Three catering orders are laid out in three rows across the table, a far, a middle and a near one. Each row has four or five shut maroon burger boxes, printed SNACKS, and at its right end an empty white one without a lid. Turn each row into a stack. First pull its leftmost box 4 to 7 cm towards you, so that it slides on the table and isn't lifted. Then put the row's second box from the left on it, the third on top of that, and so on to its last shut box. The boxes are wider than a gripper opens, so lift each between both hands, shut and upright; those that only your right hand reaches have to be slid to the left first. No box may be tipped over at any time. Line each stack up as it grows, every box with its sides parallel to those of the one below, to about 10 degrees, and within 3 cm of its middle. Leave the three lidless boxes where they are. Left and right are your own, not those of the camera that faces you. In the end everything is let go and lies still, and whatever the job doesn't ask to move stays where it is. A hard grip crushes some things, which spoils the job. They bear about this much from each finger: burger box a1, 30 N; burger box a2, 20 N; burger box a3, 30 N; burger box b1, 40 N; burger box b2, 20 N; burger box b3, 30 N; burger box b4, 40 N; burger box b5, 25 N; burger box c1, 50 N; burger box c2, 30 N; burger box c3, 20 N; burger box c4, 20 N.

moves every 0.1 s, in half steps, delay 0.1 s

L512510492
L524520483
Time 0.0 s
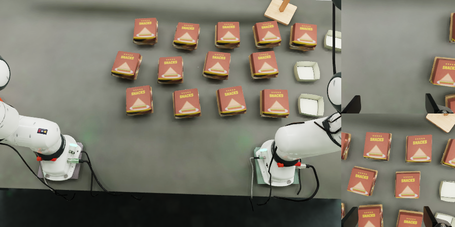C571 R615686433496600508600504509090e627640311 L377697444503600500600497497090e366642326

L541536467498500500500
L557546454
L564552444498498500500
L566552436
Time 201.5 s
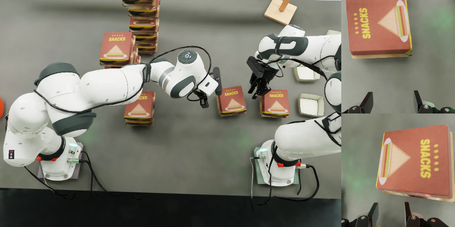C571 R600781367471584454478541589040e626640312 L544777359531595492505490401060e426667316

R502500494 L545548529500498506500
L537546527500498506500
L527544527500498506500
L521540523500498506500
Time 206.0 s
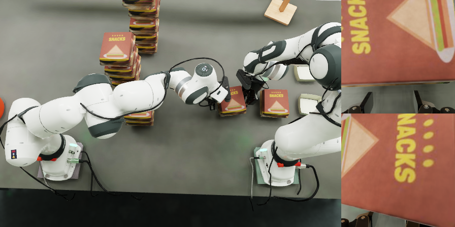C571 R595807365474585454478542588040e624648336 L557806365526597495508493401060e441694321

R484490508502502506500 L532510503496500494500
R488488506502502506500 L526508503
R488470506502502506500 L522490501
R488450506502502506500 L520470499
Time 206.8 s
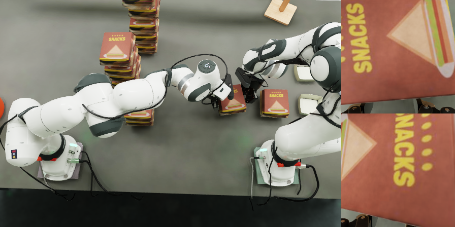C571 R593804367473584454476541588040e623647334 L559801366526596494507492401060e441695322

R494460498 L518490496
R496468494 L518498496
R496472492 L518498494
R496472492 L518498494
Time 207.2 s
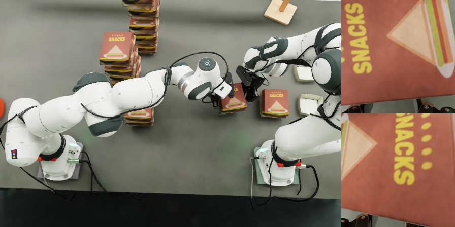C571 R593801367473585454476540588040e623646331 L559800367526596494507492401060e440694322

R496474494 L518498494
R496478496 L518498496
R494484498 L516498498
R494492500 L516500500
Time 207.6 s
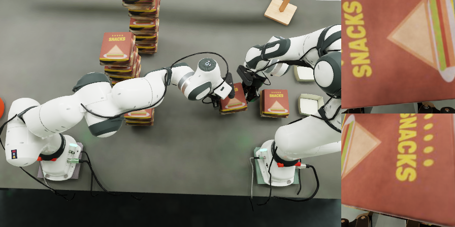C571 R593798366472584454477540588040e624645328 L560799366527596494507491401060e440694322

R492498502 L514500500
R490502504 L512502500
R490504504 L510502500
R490504504 L510502500
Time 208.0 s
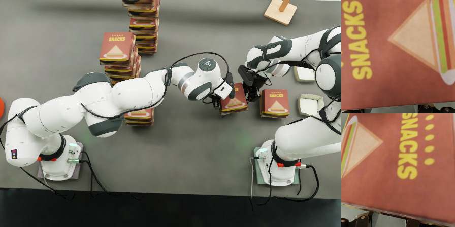C571 R594797366472585455477540589040e624644326 L560799366527596494507491401060e440693322

R490504504 L510502500
R490504504 L510502500
R490504504 L510502502
R490504504 L510502502
R490504506 L510502502
R490504504 L510502502
R490504504 L510502502
R478496503 L498494500
R466488501498502500500 L486486498
R432466494 L452462493502502500500
R402444489498504502500 L422438488
R371424482500504502500 L391412483502506502500
R351410478500504502500 L371394482502506502500
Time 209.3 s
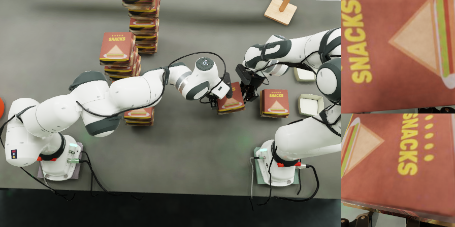C571 R588793365471585455479540589040e623643322 L555797365525596493507491401060e438688321

R341404474500504502500 L361384480504508500500
R377430481 L397410483504506498500
R377430483500504504500 L397414483504504498500
R374430485498504504500 L394418487506504498500
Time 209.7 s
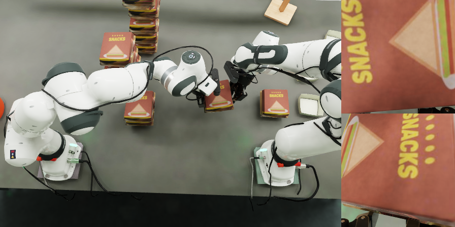C571 R572781361471585457482540590040e621640310 L538784363523597491504490401060e426669318

R360422488498506504500 L380414489506506500500
R346412486498506504500 L366406488506506500500
R340406484498506504500 L360400486504506500500
R376430491496504504500 L396424487
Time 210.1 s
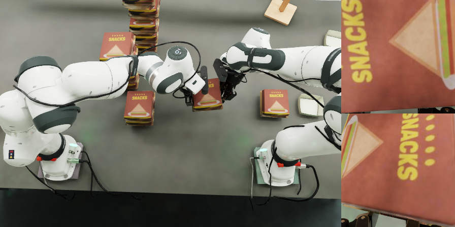C571 R556771358470586458485539591040e620639303 L522773361520598493501492400060e414656316

R376430489496504504500 L396424485502504498500
R370428490496504506500 L392424485502504500500
R366436492496504506500 L386434487
R366442492496504504500 L384440485500502502500
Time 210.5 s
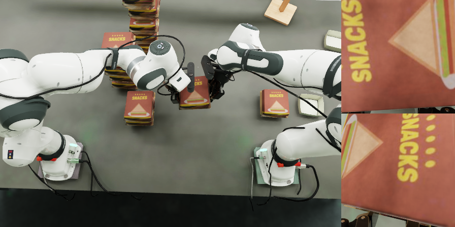C571 R541760355469586459487539591040e619639298 L507762360519598493497494400060e397647315

R370450492496502504500 L388448485
R370468494496502504500 L390466485
R368484496494500506500 L388480485500500500500
R364498500494502506500 L384492487
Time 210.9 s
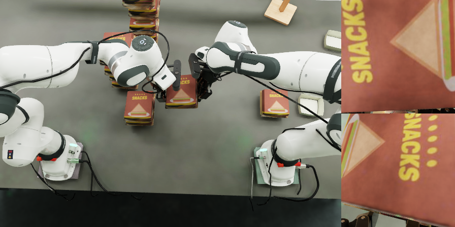C571 R527752352468587461490538592040e618640298 L493755358518598493496494400060e381642316

R388510509492500506500 L410496492
R384518513492500506500 L408500493498500500500
R380520515492500506500 L402502493
R368520516494502506500 L390504493500500502500
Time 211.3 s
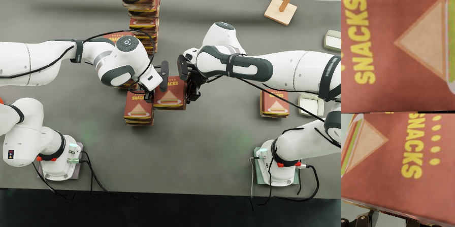C571 R515750349467586461491538592040e616640301 L481754357517598493494494400060e369640316

R388520515494500504500 L408502491
R384520515 L406498487
R380520517496500502500 L404498485500500502500
R368520520 L391500483
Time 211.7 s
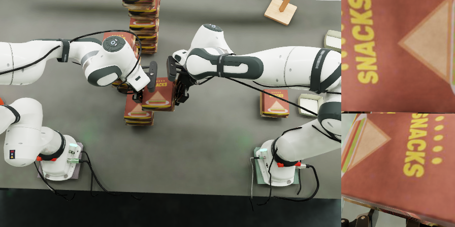C571 R504750348466585460492539592040e612641308 L469754357516598493494494400060e358640315

R389522521 L411500482
R387534523 L409510482
R383546525 L405520483500500500500
R391548527500500504500 L412524484
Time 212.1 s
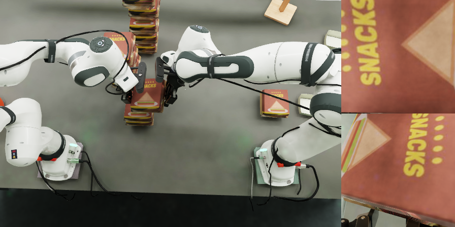C571 R492751346466585460493540591040e608643315 L458755356515599493493494400060e348642313

R401562527 L422536484
R413572530 L436544484
R433568532 L456542487
R447560533 L470538487
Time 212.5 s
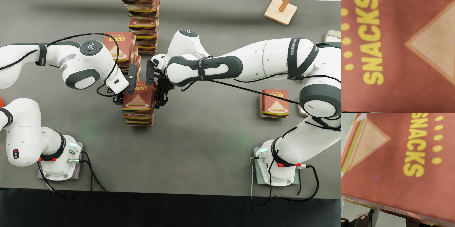C571 R483755345465585460493540591040e603647322 L449759356514599494495494400060e342643311

R463546533 L472524491
R475536535 L472516493
R505528534 L450502493
R537524531 L430494494
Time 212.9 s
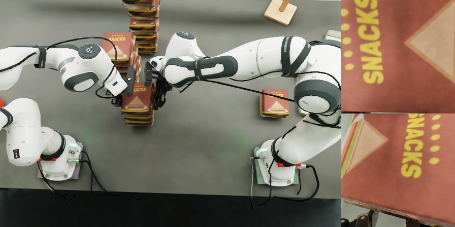C571 R482758345465584459493541591040e601648325 L448761356514599494495495400060e341643311

R537524531 L430494490498506500500
R565522532502498502506 L427474480498508500500
R585518532504498502506 L431458474496508502500
R601516531504498502506 L435446472496508502500
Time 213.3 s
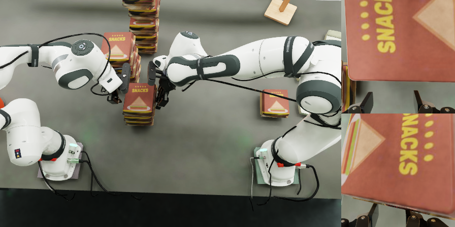C571 R486759346464584459493542591043e603647323 L443758358515599495496496400060e336645308

R611518537 L445432475498508502500
R613520541 L455422479498506502500
R613522547506498498500 L464418483498506504500
R585520540 L468444483498506504500
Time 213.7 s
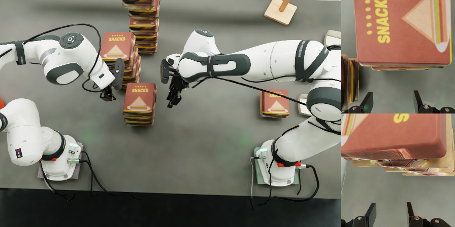C571 R500759349464584459493541591046e608644317 L440746357517598495495496400060e327649304

R581522542 L486462482496504504500
R583524546 L501474480492504506500
R593526551502498500500 L513476478490502506500
R579524546 L511484476488502506500
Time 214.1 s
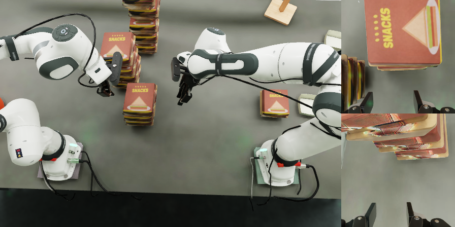C571 R511761353465585460494540591046e611642313 L441737358518598496494498400060e325650303

R581522546 L533498477488502508500
R585522546504498502500 L551510479486502510500
R595522547 L571518480484502510500
R579520540 L558522482486500510500
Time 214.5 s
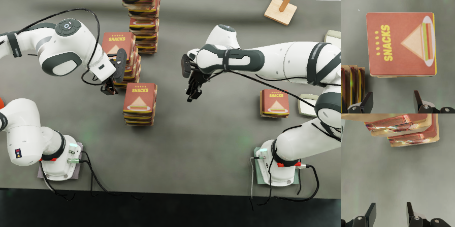C571 R521763358466585461495540591046e614641311 L447733357519598494493495400060e329648305

R583518542 L566524488486500510500
R585520542504498500500 L572524488486500508500
R595522545 L580520488486500508500
R581520540 L560518490488500508500
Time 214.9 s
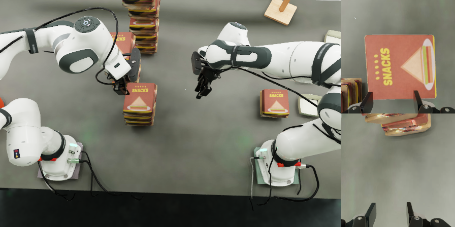C571 R532764362465585462496540592046e616640309 L459733356517598490494491401060e341643309

R587522542 L564520492488500508500
R593524543504494498500 L568518492488500506500
R605526547504494496500 L578518492486500506500
R591524540504494496500 L558518492488500506500
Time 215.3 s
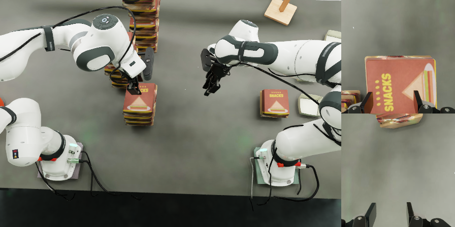C571 R542766366464585462497540592046e618640308 L471733356517598488495488401060e354641312

R595524537504494496500 L562524494490502506500
R601526535506492494500 L564528496490502506500
R613526537506492494500 L574528496488502504500
R593522531504492494500 L554526497490504504500
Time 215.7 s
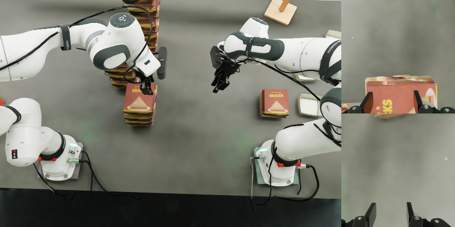C571 R552767371464586463498539592046e619640308 L482734356516598485496486401060e366640314

R599522521504494496500 L554540503494504506500
R604524515504492494500 L554552505496504506500
R618526509504492494500 L562560506498504504500
R598522507504492494500 L544552503
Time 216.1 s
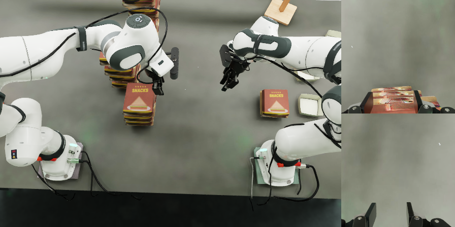C571 R563769373464586464499538592046e621640307 L493737357516598485497486401060e377641315

R600520501504494496500 L542560507500504504500
R604520495504492496500 L544564509502504504500
R616522491504492494500 L550572511502504502500
R600520491504492494500 L536562507
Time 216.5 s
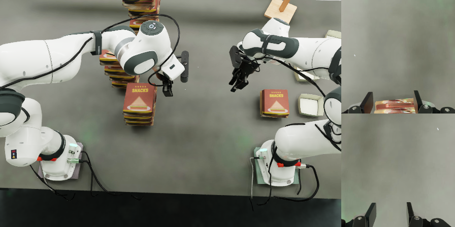C571 R574771373464586464499538592046e622639305 L502744359516598488497489401060e387643316

R602520491504492494500 L538566509500502504500
R606520489504492494500 L542568513502502504500
R618520487504492496500 L550572515504502504500
R600518489504492496500 L538562511
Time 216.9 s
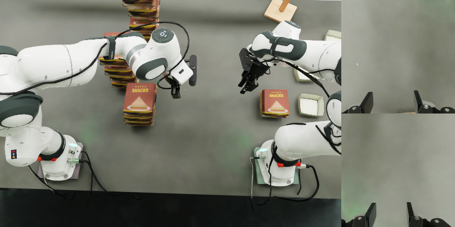C571 R586772371465587465500537593046e624639302 L510752360517598492497492400060e397647317

R604516489502492496500 L542566511502502504500
R608518487502492496500 L544570513502500504500
R616518487502492494500 L550574517504500504500
R600518489502492496500 L538562513
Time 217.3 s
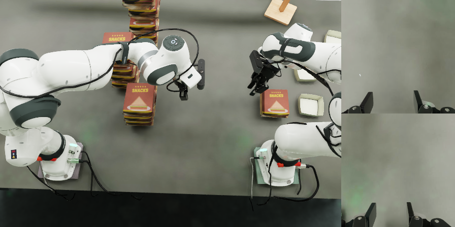C571 R597774369465587466501537593046e625639299 L519760362517598495496496400060e406651317

R600516485502492496500 L540566515504498504500
R606518483502492496500 L544568517504498504500
R616518481502492494500 L551574519504498504500
R600516485502492496500 L536562515
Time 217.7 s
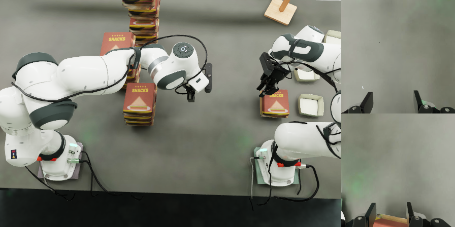C571 R609775368466588466501536593046e627639298 L527768364517598499495500400060e415658318

R600516483502492496500 L538566517504496504500
R606516481502492496500 L543566519504496504500
R615518479502492494500 L547570519506496504500
R598516481502492496500 L532558517504498504500
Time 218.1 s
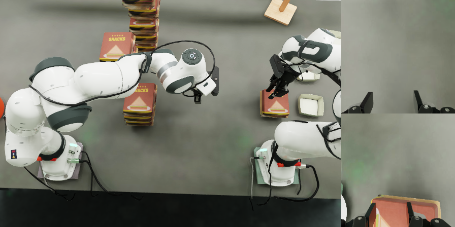C571 R620777366466588467502536593046e628639298 L536776366518598502495503400060e423665319

R600516481502492496500 L524550515504498506500
R605518479502490496500 L516542516502498506500
R615520479500490494500 L512536516502496506500
R600520481500492496500 L504530514502496506500
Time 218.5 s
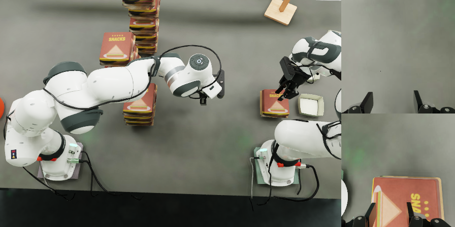C571 R632777364466589468503534594046e629639298 L542782367518598504496505400060e429671319

R594520483500492496500 L494524512502498506500
R590522484498490496500 L484520512500498506500
R588524486498490496500 L480516511500498506500
R584524488498490496500 L478514511500498506500
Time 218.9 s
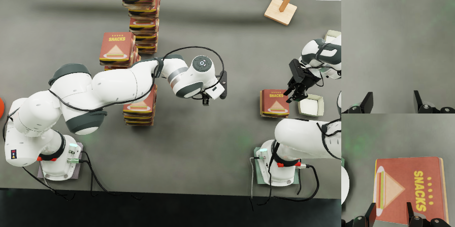C571 R641778362466589470503533594046e630639297 L545784367519598505496506400060e431674320

R578524492498490496500 L478514511500498506500
R572524494496490496500 L478514511500498506500
R568524498496490494500 L478512511500498506500
R566526498496490494500 L480510507500498506500
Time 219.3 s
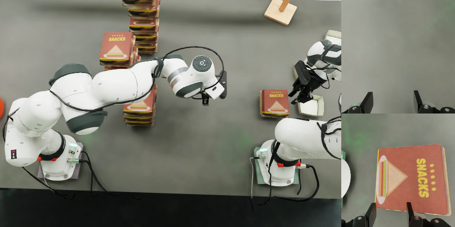C571 R646778360466589471504532595046e631639297 L545784368518598505496506400060e431674320

R564528498496490496500 L484506500
R566528496496490496500 L490500496
R566528496494490496500 L494498496
R562528496494490496500 L496498496
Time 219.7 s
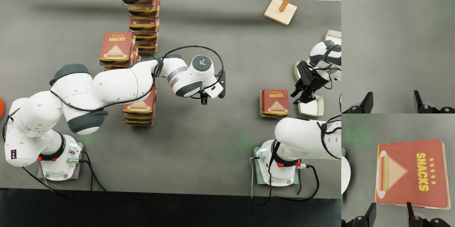C571 R649778360466590471504532595046e631639297 L543786369516599505497506400060e431675320

R556528498494490496500 L496498496
R552528499494490496500 L496498498
R550528499494490496500 L496498500
R548528499494488496500 L496496500
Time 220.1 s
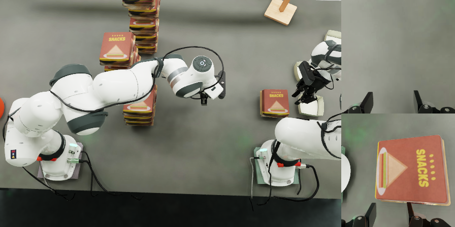C571 R651778360466590472504532595046e632639298 L543786369516599506497506400060e431675319

R540526497494492496500 L498496500
R524526493492494498500 L498496498
R510522490492496500500 L498496498
R500516490494498502500 L498496498
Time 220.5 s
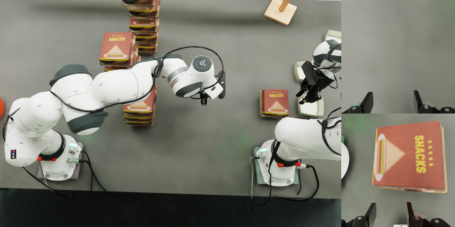C571 R656780361470590470501532595046e633639302 L543786369516599506497506400060e431675319

R496508494
R496500496
R496496498
R496494500
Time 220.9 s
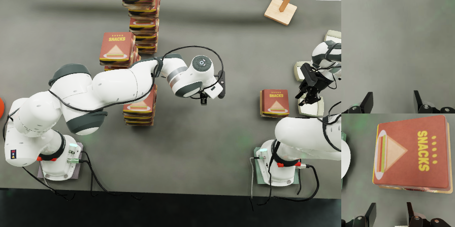C571 R657782360469589467500535594046e635639306 L542785369516599506497506400060e431674319

R496494500
R496494500
R496494500
R496494500
R496494500
R496494500
R496494500
R494494498
R494496496
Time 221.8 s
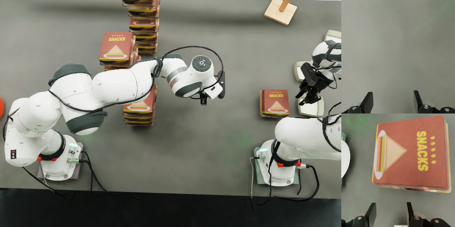C571 R657782360469589467500534594046e635639305 L542785368516599506497506400060e431674319

R494500494
R494502494
R494502494
R496500496
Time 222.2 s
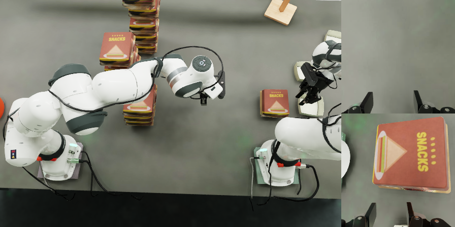C571 R656781360469590468500534594046e634639304 L542785368516599505497506400060e431674319

hold
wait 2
R496522502 L502518504
R494544504 L502538504
R492572506 L502562506
